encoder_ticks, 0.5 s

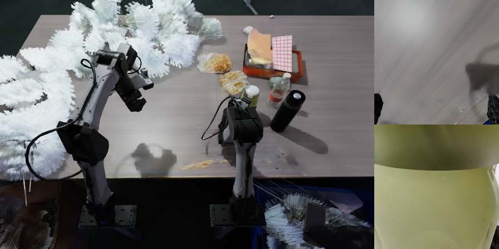R joints 2 133 51 80 44 2, 492 -347 67, 75 -67 -2, -67 -75 1, 83. L joints -14 112 124 -91 0 39, 382 157 228, 19 -4 -98, -79 -60 -13, 93. Camera -171 -45 912, 54 -1 -84, -1 -100 1
2076,3563,2626,2961,2548,2066,83,1888,3323,3457,1018,2047,2494,93

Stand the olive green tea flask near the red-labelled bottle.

2075,3611,2633,2996,2544,2070,42,1888,3323,3457,1018,2047,2494,94
